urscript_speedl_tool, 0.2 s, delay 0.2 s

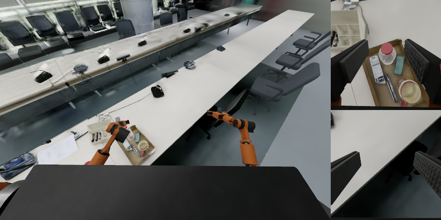R 399 746 564, 0 65 76, 100 3 -2, 73. L -329 733 434, -21 81 54, 93 0 36, 53. Base. Camera 1043, 0 79 61, 100 0 0

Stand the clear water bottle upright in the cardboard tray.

halt
